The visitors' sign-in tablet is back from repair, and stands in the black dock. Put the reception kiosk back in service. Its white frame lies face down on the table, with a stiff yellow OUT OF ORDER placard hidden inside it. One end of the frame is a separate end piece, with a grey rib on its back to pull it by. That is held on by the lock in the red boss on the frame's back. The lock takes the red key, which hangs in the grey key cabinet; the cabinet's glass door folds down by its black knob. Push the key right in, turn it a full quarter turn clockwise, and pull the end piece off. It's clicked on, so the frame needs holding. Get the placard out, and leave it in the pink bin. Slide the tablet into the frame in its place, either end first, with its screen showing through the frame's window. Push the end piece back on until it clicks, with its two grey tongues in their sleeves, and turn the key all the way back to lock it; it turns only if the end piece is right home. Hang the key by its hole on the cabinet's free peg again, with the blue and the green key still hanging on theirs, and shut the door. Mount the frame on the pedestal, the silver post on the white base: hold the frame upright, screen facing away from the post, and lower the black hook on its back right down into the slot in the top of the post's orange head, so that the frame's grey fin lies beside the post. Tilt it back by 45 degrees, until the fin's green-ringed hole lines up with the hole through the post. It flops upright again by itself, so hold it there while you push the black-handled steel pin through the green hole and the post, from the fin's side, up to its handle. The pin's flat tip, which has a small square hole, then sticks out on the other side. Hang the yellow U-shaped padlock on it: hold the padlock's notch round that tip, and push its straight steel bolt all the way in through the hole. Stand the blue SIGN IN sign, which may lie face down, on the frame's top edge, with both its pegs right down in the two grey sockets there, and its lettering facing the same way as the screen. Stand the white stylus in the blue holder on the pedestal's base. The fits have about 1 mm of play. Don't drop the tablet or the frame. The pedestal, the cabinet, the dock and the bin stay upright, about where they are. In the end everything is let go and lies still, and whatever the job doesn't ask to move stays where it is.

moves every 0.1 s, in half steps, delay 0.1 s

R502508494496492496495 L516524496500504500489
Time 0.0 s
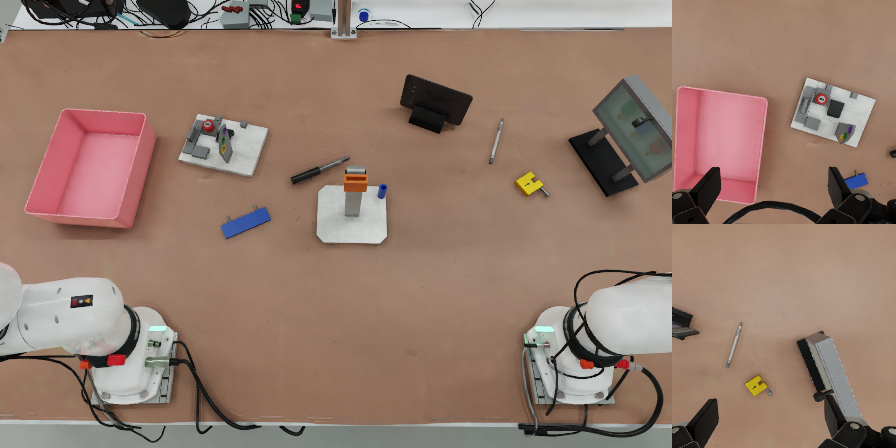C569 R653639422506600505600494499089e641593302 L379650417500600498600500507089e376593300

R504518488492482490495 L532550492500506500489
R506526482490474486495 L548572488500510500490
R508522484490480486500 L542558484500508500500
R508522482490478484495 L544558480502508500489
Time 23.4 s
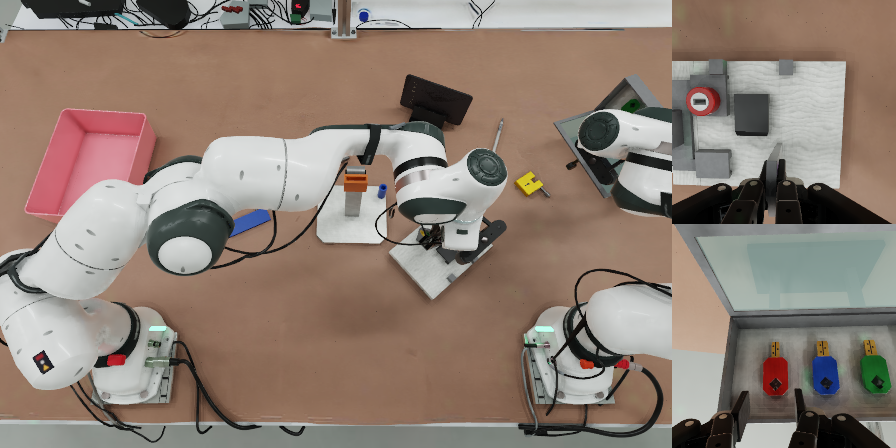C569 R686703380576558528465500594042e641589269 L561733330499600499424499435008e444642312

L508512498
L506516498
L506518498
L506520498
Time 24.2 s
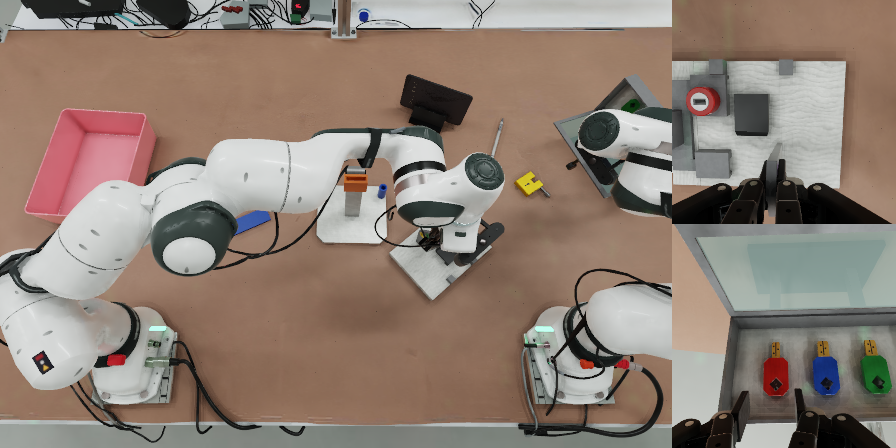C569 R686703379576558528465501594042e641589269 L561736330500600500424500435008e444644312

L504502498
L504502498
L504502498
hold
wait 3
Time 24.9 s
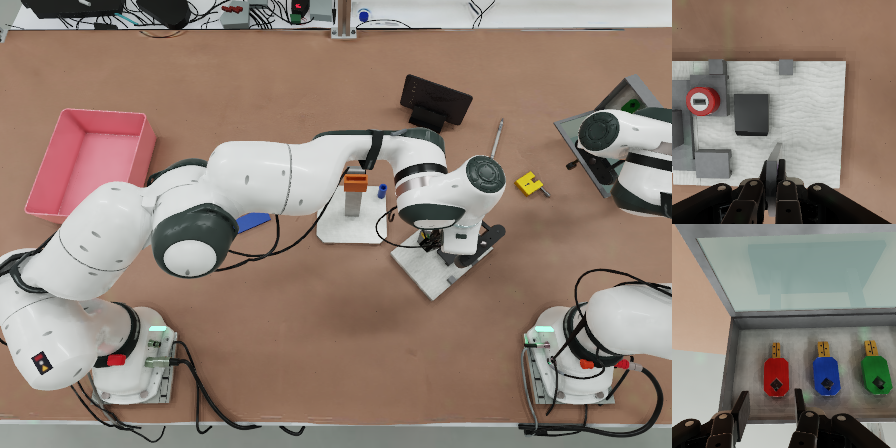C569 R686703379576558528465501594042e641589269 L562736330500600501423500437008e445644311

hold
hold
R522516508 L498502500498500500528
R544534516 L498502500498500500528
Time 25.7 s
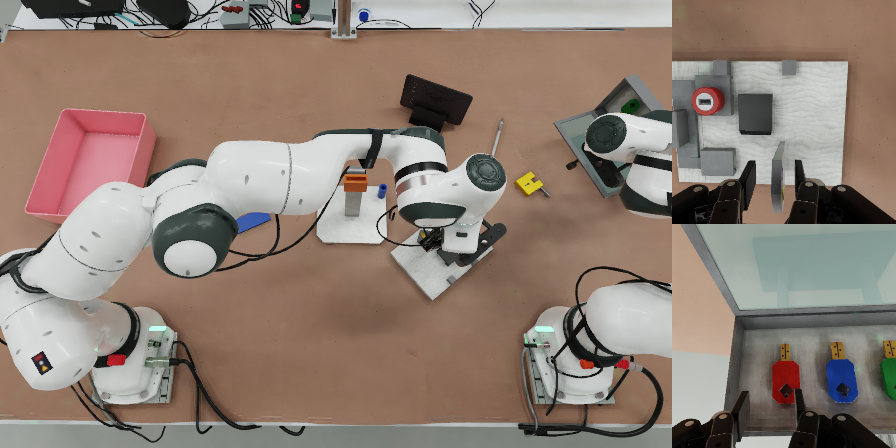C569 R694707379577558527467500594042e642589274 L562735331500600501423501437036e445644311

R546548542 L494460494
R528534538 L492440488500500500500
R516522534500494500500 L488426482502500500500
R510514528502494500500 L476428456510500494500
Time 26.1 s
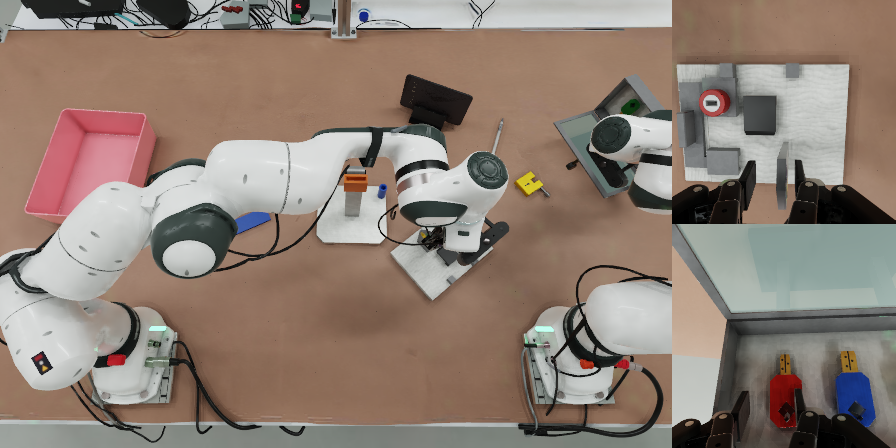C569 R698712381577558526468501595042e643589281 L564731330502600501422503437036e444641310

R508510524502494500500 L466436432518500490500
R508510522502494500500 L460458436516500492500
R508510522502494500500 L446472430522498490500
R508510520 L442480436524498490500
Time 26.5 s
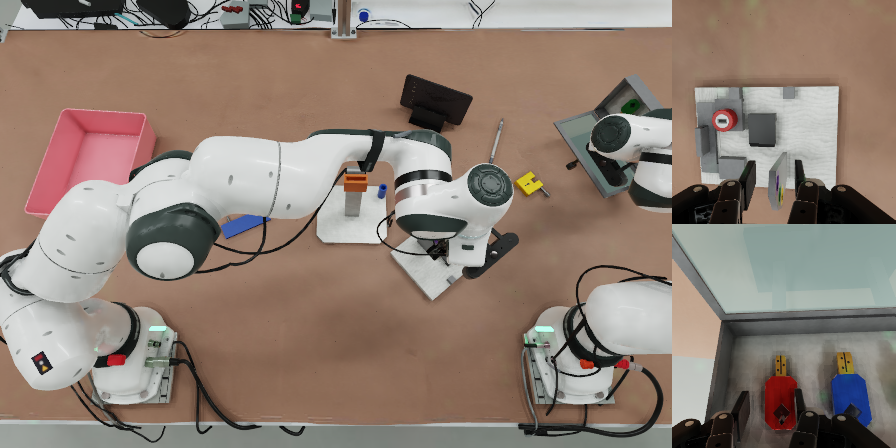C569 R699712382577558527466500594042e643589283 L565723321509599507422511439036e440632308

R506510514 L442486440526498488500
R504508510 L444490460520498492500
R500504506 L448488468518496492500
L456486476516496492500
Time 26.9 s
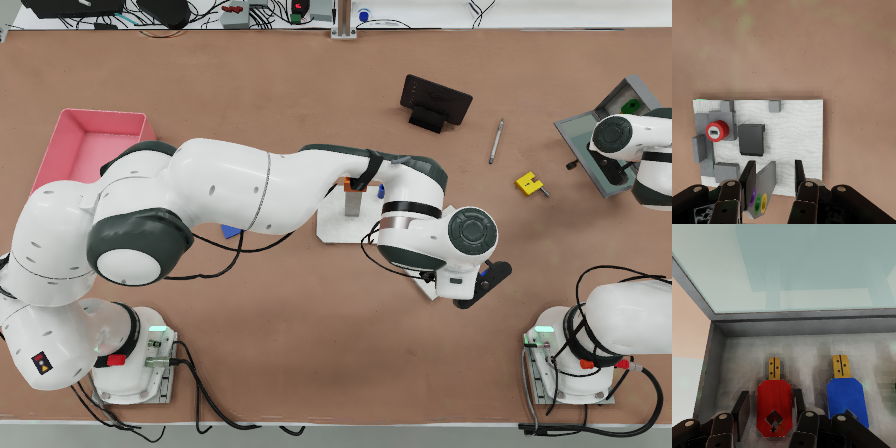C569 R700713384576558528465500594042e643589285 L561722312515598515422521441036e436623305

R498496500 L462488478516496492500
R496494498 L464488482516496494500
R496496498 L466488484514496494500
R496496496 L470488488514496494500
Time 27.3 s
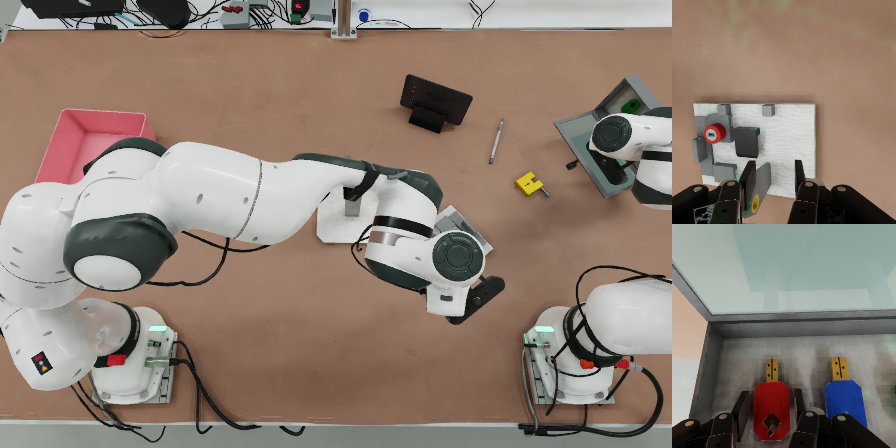C569 R700713385576558528465500594042e643589286 L559721307519596519423527442036e433619302

R496496496 L472488492512496494500
R498496496 L472488494512494494500
R498496496 L472488494512494494500
R498496496 L474490500512494496500
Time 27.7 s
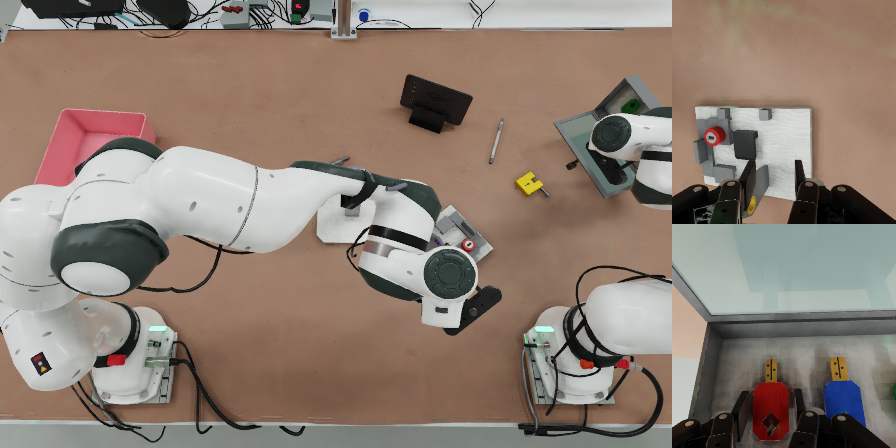C569 R700713385576558528465500594042e643589286 L558721305521595522423530443036e432617301

R498496496 L476490504510496498500
R500496496 L478490508508496498500
R500496496 L480490512508496498500
R500496494 L480492514506494498500
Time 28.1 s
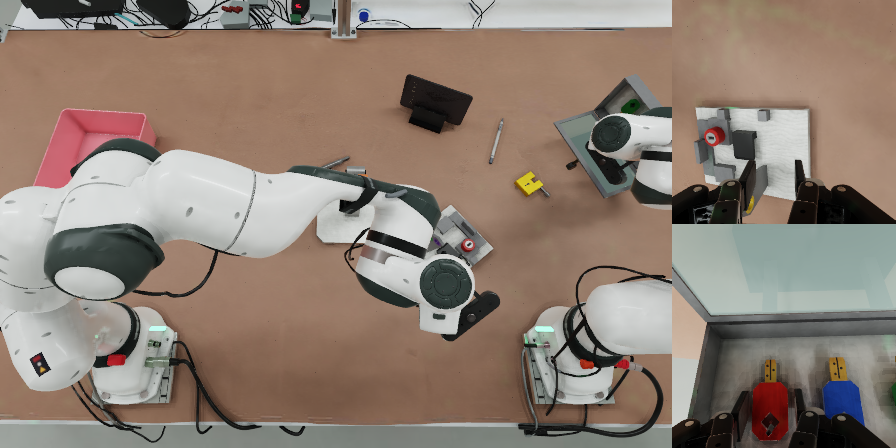C569 R699713385576558528465500594042e643589286 L558720303522595523424531444036e431616300

R500496494 L480492512506494498500
R500496496 L482492508506496498500
R500496496 L486492504
R500496496 L492494500
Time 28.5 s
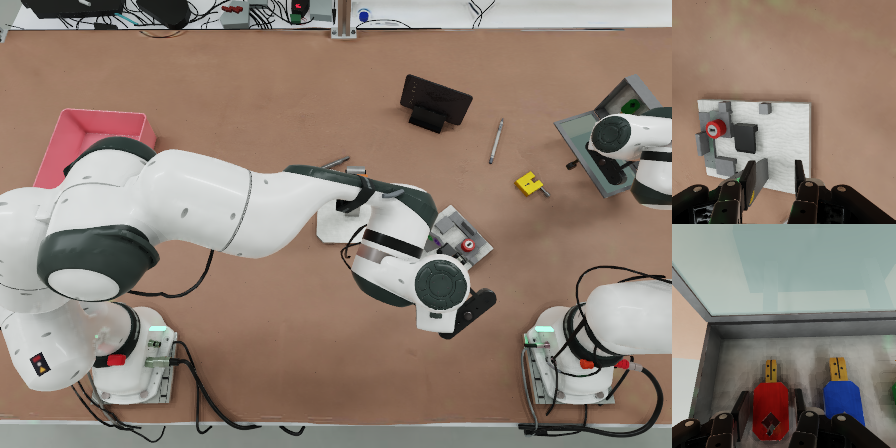C569 R699713385576558528465500594042e643589286 L556720305522594526425533443036e430614299

R500496496
hold
L504506500
L506506500
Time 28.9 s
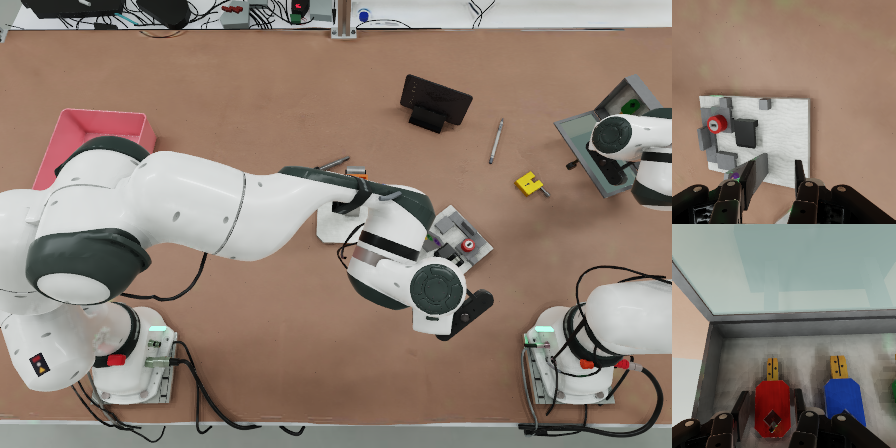C569 R699713384576558529465500594042e643589285 L555719305522594527425534443036e429613298

L506506500
L506504498
L506504498
L506504498
L506504498
L506504498
L506504498
L506504498
L506504498
L506502500
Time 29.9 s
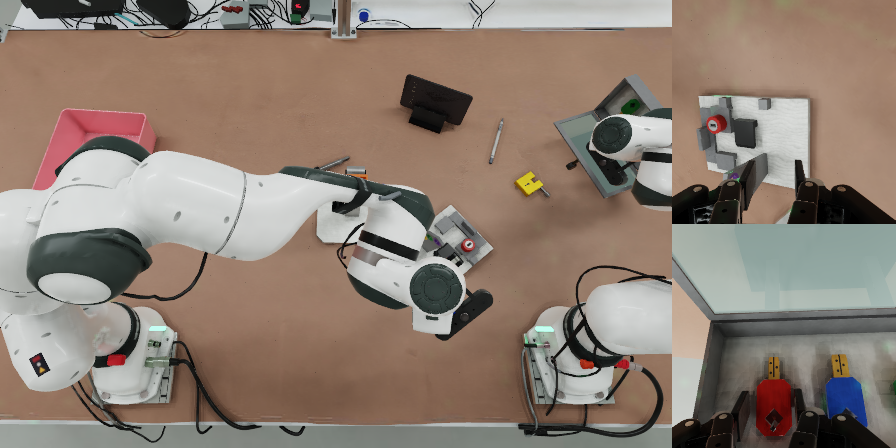C569 R699713384576558528465500594042e643589285 L555719305522594527425534443036e429613298

L506500500
hold
hold
hold
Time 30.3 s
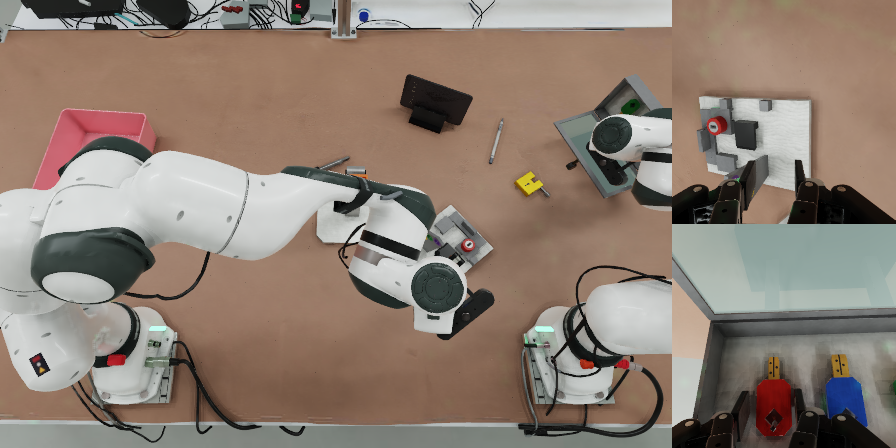C569 R699713384576558528465500594042e643589285 L556719305522594527425534443036e429614298

hold
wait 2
R506502504500506498500
R512504506500514498500
R510506506500514498500
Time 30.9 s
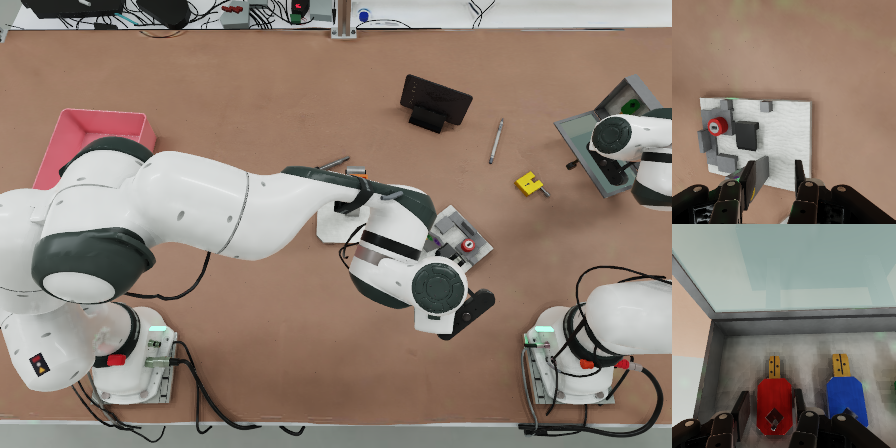C569 R700712384577557528466501594042e643589285 L556719305522594527425534443036e430614298

R504510508500512500500
R502512510498508502500
R502514510498508502500
R502516510498506502500
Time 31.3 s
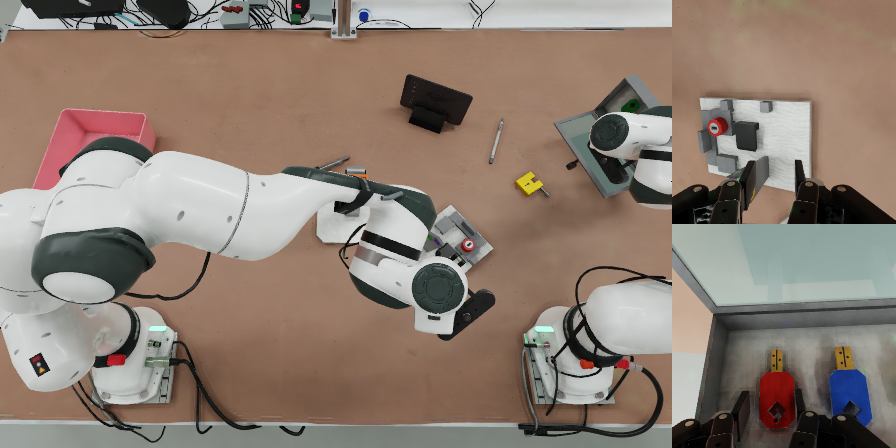C569 R700711384578556526468500595042e643589285 L556719305522594527425534443036e430614298

R502516510498506502500
R502514510
R504512508
R504506506
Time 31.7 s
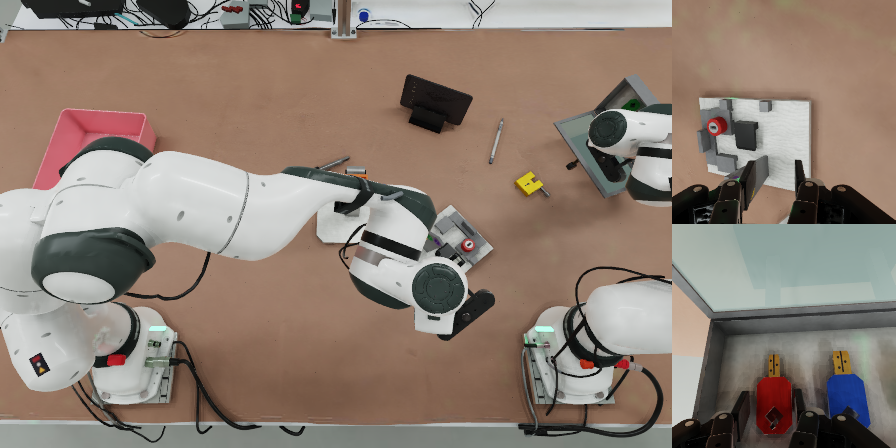C569 R700713385578557524470501595042e643590287 L556719305522594527425534443036e430614298

R506502502
R506498498
R506494498
R506492496
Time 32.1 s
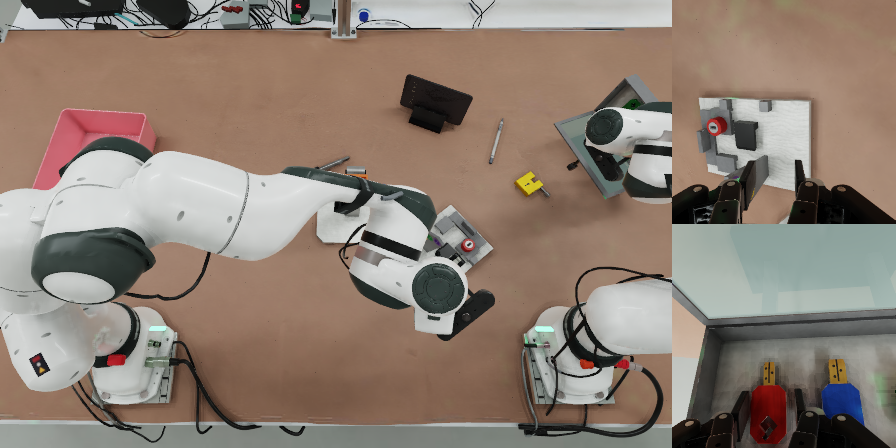C569 R700714385578558523470502596042e643590289 L556719305522594527425534443036e430614298

R506492496
R506492496
R506492496
R510492496
R516490496
R516490496
R514492496
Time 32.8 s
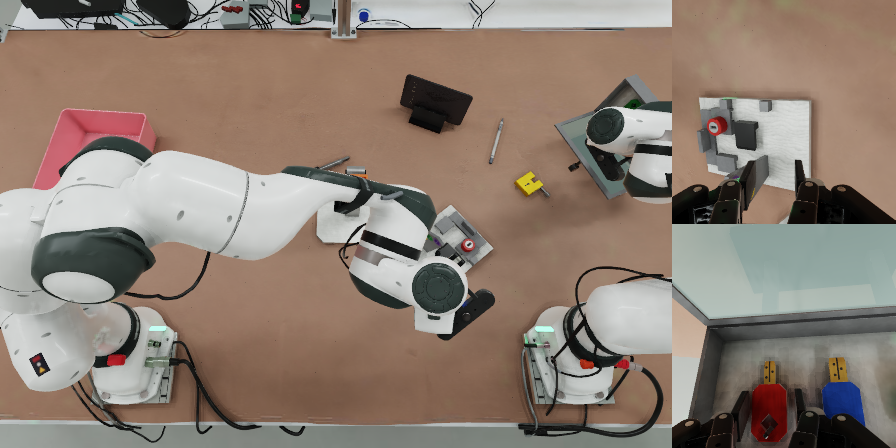C569 R701714385579557523471501596042e643590289 L556719305522594527425534443036e430614298

R508494496
R504494498
R502494498
R502494498
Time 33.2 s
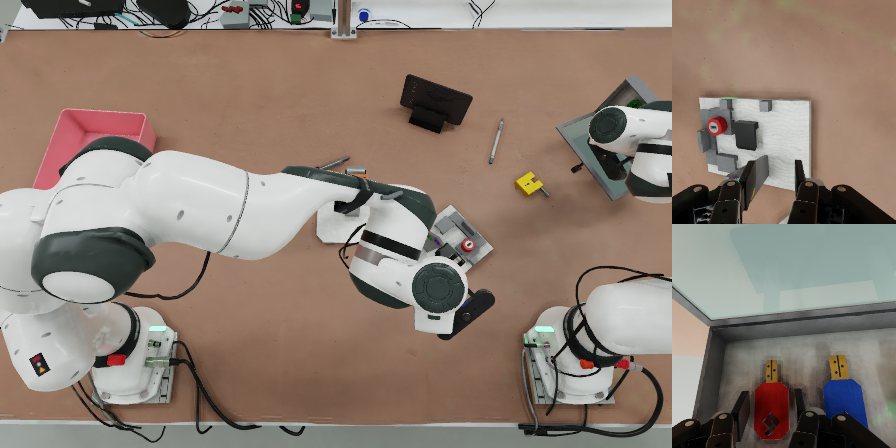C569 R702713385579557522472501596042e643590289 L556719305522594527425534443036e430614298

R502494498
R502494498
R502494498
R500494500
R500494500
R500494500
R500496500
R498496498
R496496498
R496498498
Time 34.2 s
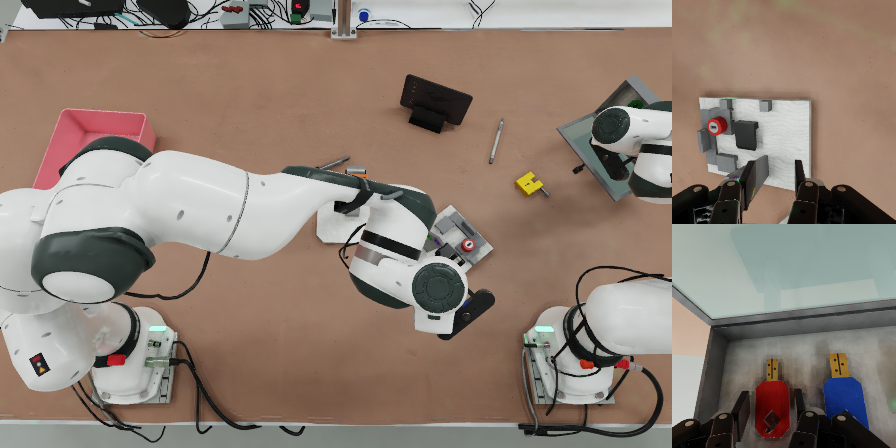C569 R703713385579557523471501596042e643590289 L556719305522594527425534443036e430614298

R496500498
R496502498
R494504498
R494506498
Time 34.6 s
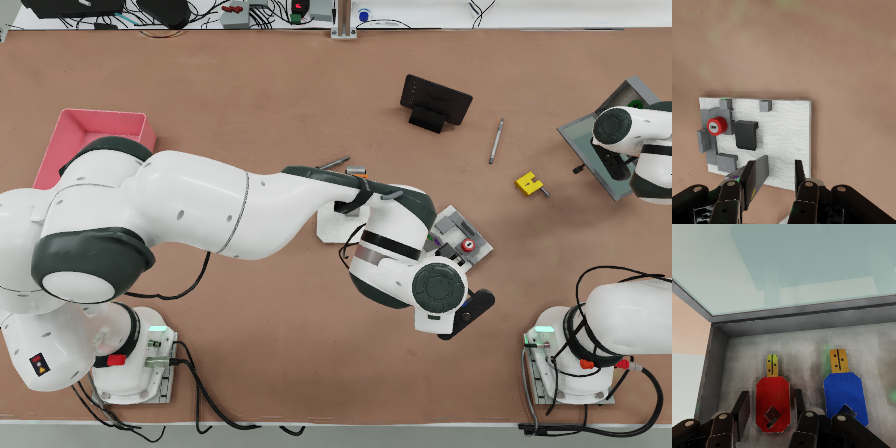C569 R703712385579557524471501596042e644590288 L556719305522594527425534443036e430614298

R494506500
R496506500500492502500
R500506500500482502500
R502506498500476504500
R504504494502474504500
R502500494504482504500
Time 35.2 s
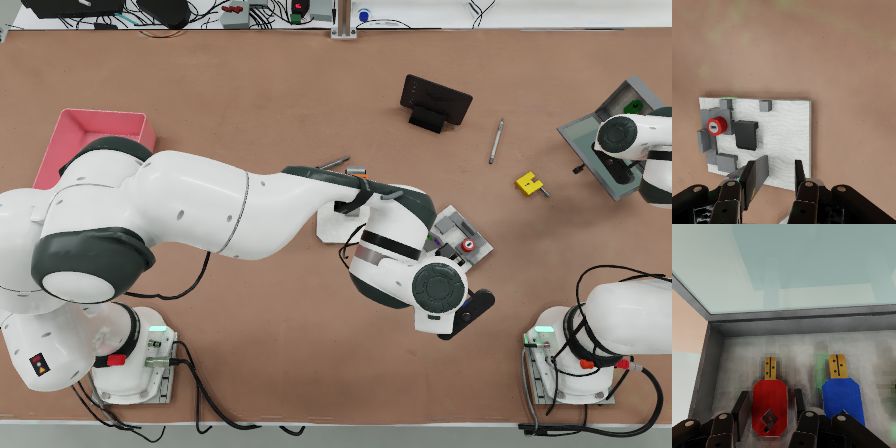C569 R704713385575557532460502591042e644589286 L556719305522594527425534443036e430614298

R498498494504492504500
R494498498
R494500502
R494500504
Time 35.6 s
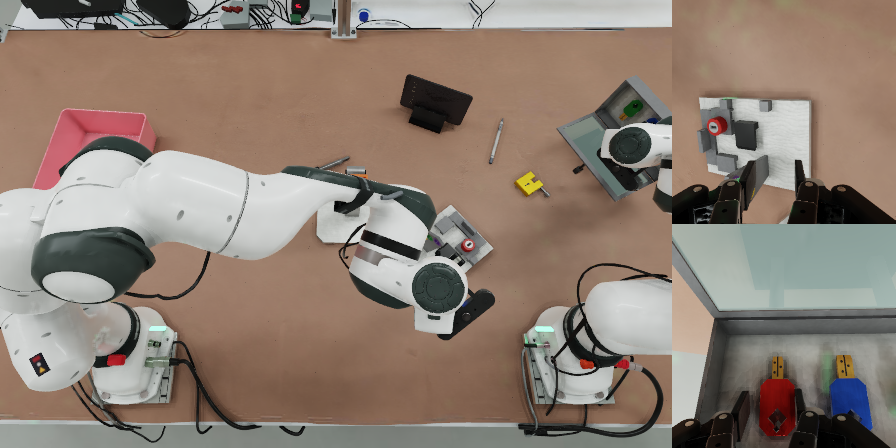C569 R704713384574558535456502590042e645589283 L556719305522594527425534443036e430614298

R494502504
R496502504
R496500504
hold
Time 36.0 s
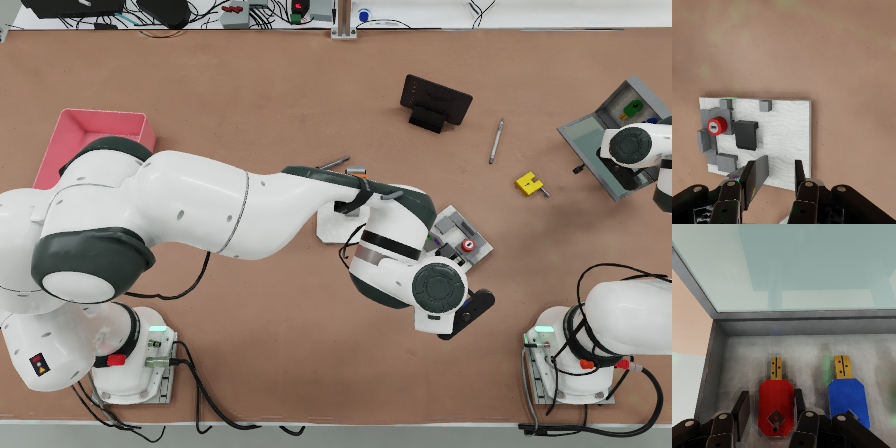C569 R704713384573558535456501590042e645589283 L556719305522594527425534443036e430614298

hold
hold
R498500502500498500460
R498500502500498500460
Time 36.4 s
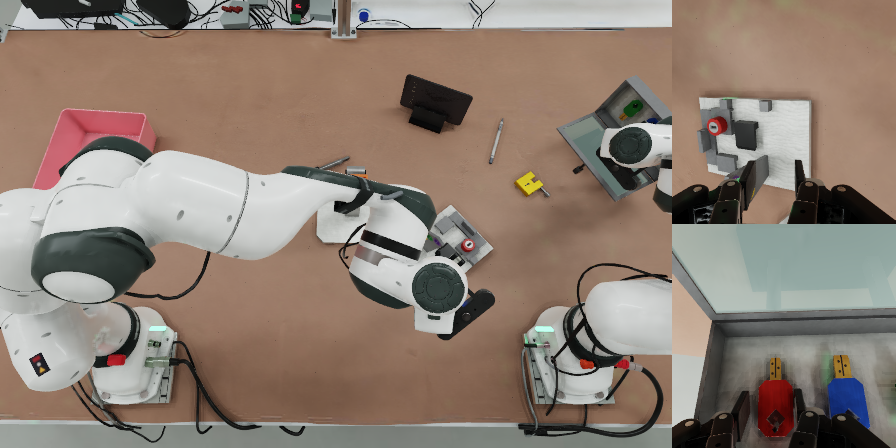C569 R704713385573558535456500590042e645589283 L556719305522594527425534443036e430614298

R500500502500500500460
R502500500500500500471
R502500498500500500471
R502500498500500500471
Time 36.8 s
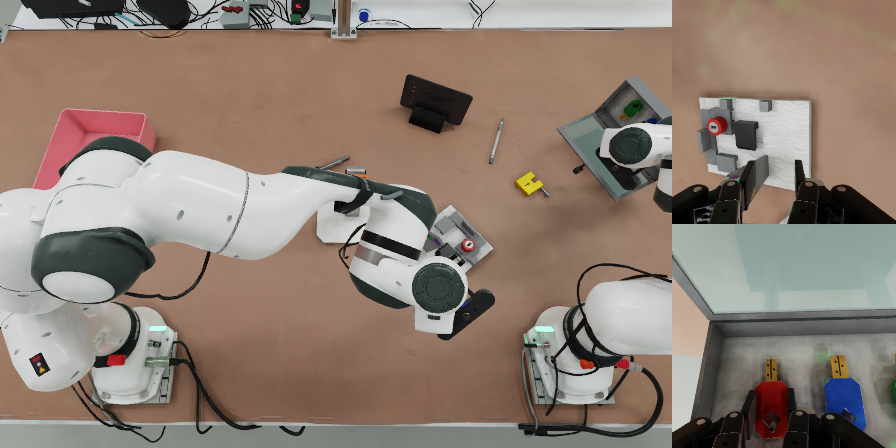C569 R703713385573558536456500590029e645589283 L556719305522594527425534443036e430614298

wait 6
R496500498
R494498496
R492498496
R488496494
R486496494
R484494492
R486496494
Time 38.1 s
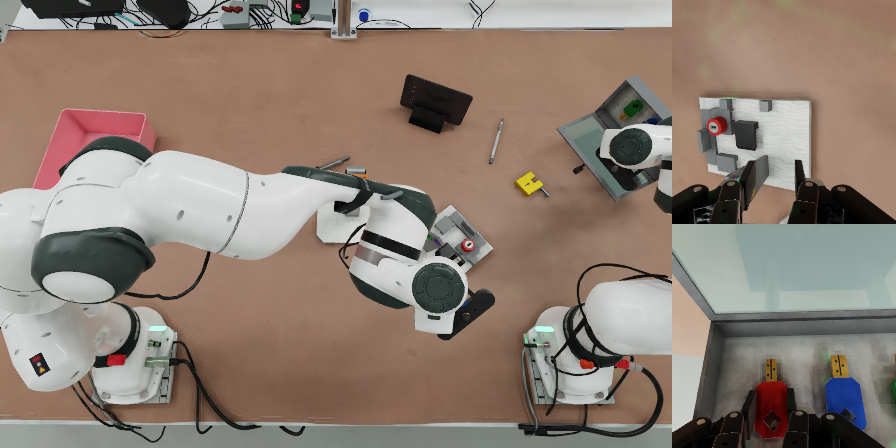C569 R703713384573558536455500590029e645589282 L556719305522594527425534443036e430614298

R490496494
R492496496
R494496496
R494498496
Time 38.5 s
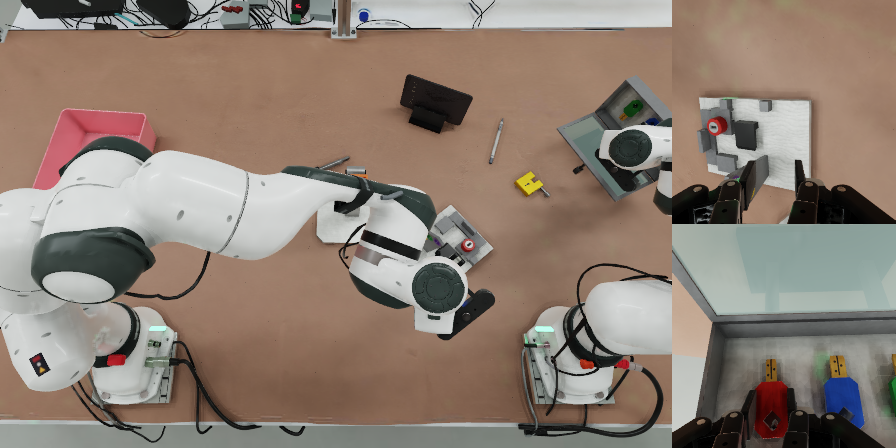C569 R702712384572558537455499589029e644589281 L556719305522594527425534443036e430614298

R494498498
R494498498
R496498498
R498498496
R500498496
hold
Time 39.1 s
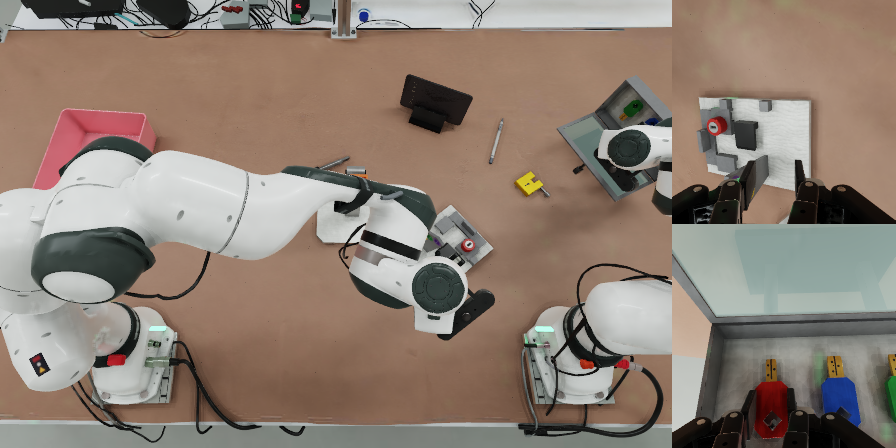C569 R701712384572558537456499590029e644589281 L555719305522594527425534443036e430614298

hold
hold
hold
hold
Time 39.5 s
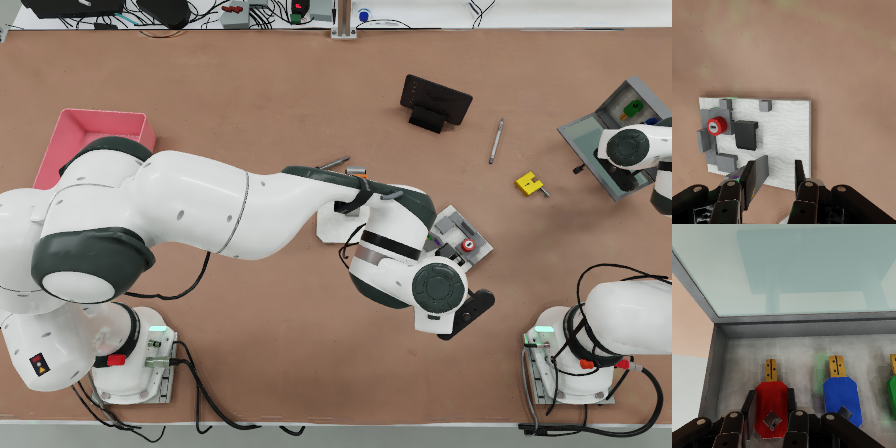C569 R701712384573558536456500590029e644589281 L555719305522594527425534443036e430614298

R500502500
R500504500
R500504500500500500514
R500504500500500500511
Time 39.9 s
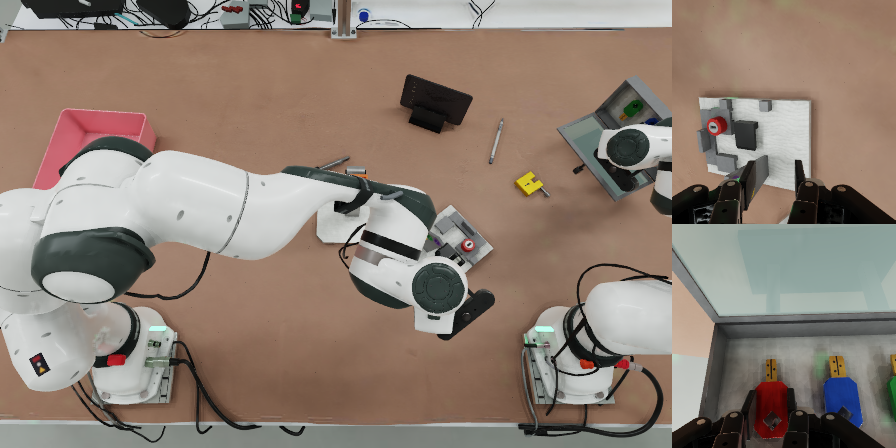C569 R701712384573558536456500590029e644589281 L555719305522594527425534443036e430614298

R500504500500500500511
R500504500500500500507
R500504502
hold
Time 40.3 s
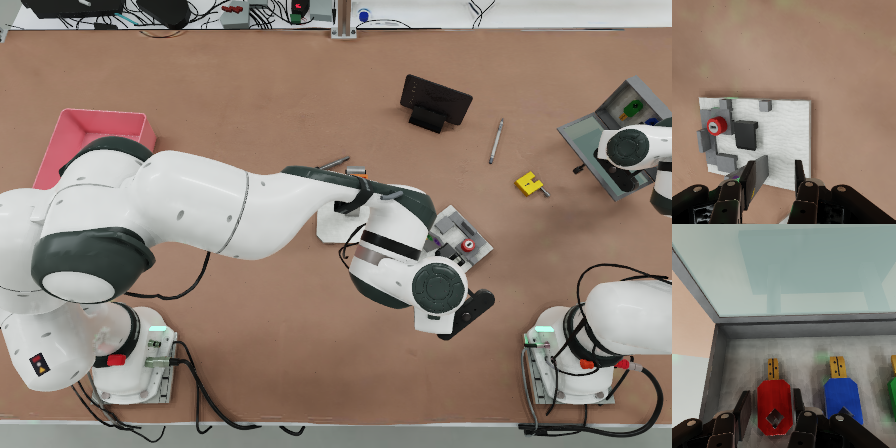C569 R701712383573558536456500590040e644589281 L555719305522594527425534443036e429614298

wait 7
R504504504
R508504506
R512504508
R516504510
R514504510
R514506510
R514506510
R514506510
R514506510
R514506510
R514508508
R510508506
R506506504
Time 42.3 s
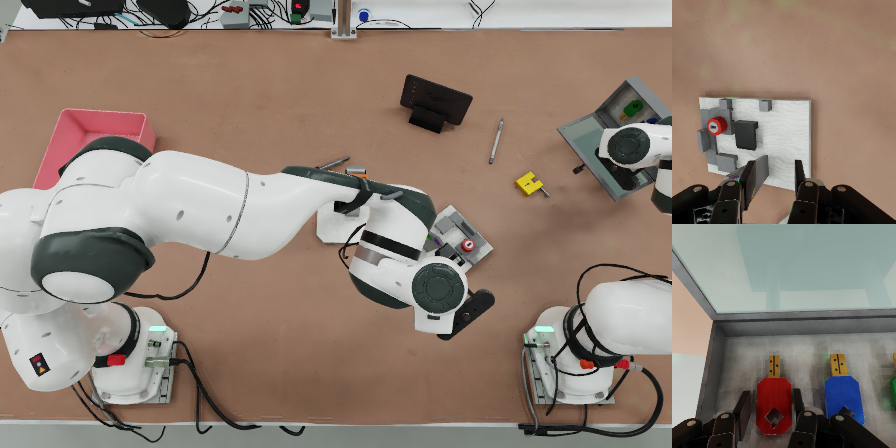C569 R703712384573558535456500590040e644589282 L555719305522594527425534443036e429614298

R500504504
hold
R496498500
R496498500
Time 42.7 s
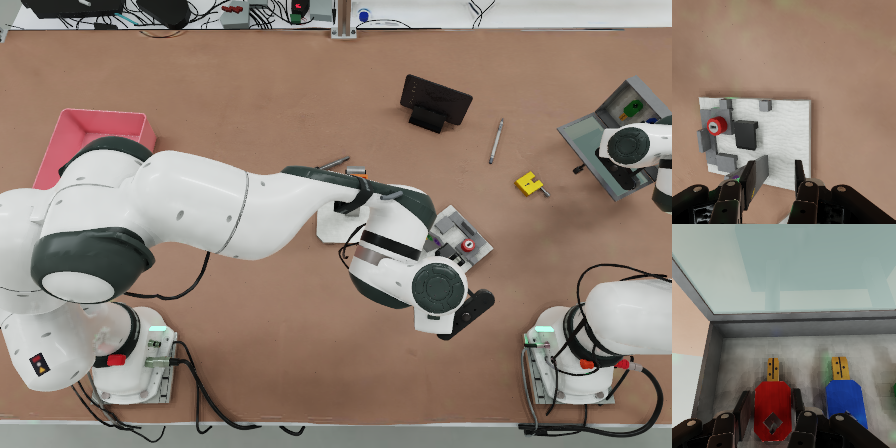C569 R703713385573558536456500590040e645589284 L555719305522594527425534443036e429614298

hold
R498496498
R500496498
R500496498
R500496498
R500496498
R498496498
R498496498
R498496498
R498496498
R498496498
R498496498
R498496498502500498460
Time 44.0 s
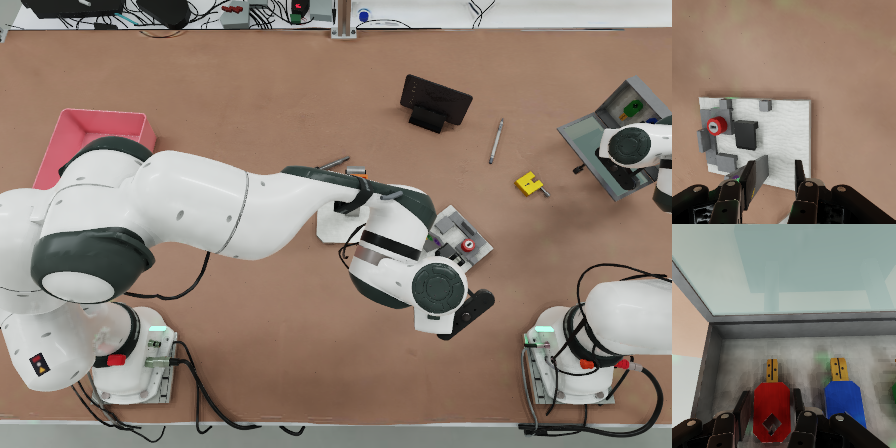C569 R703713385573559536456500590040e645589284 L555719305522594527425534443036e429614298

R498496498502500498460
R498496498500500498461
R498498496500500498470
R498498496500500498470
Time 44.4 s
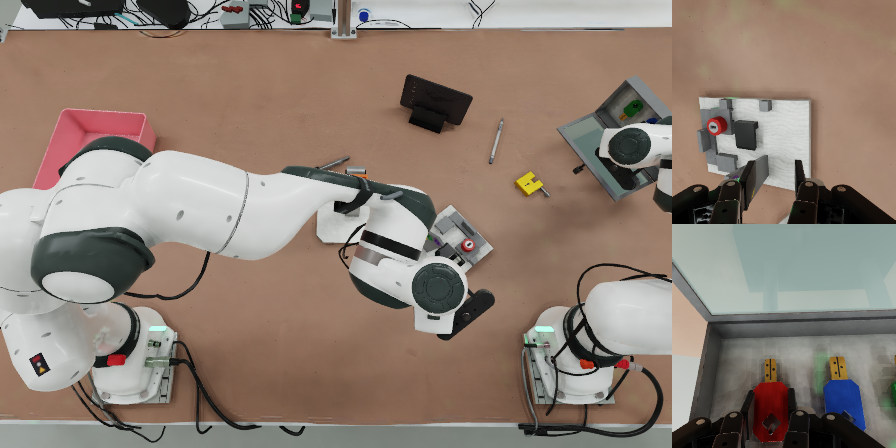C569 R703713385573558536456499590030e645589284 L555719305522594527425534443036e429614298

R498498496500500498470
hold
hold
hold
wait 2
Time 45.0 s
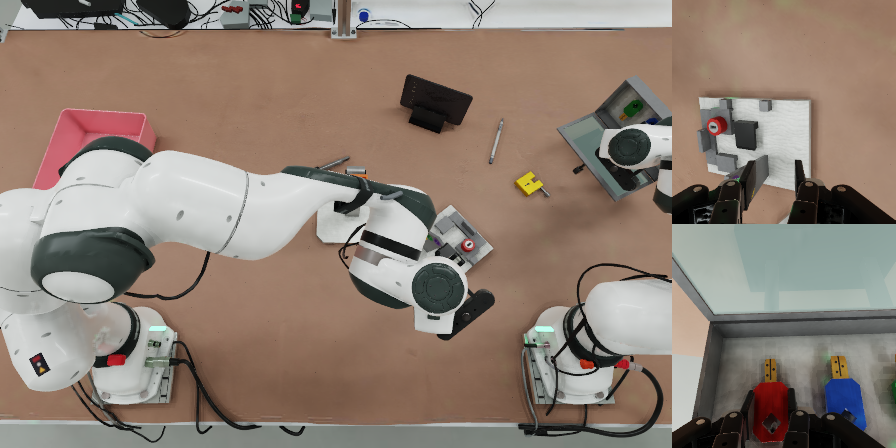C569 R703713385573558536456500590030e645589283 L555719305522594527425534443036e429614298

hold
R500498502
R500496502
R492494496
R482492492
R474490488
